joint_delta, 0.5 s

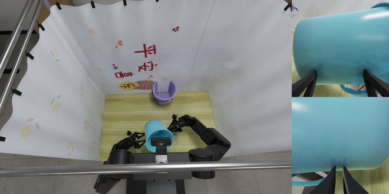R joints -21 38 53 -79 -97 70 59, 244 -98 159, -43 89 -18, 76 24 -61, 11. L joints -19 -24 -12 90 61 -67 -18, 194 88 154, 28 -94 18, -78 -12 61, 72. Camera -2 56 1345, 41 1 -91, -2 -100 -2

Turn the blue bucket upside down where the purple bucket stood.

R405494540403570446597499 L516509539552400477480499
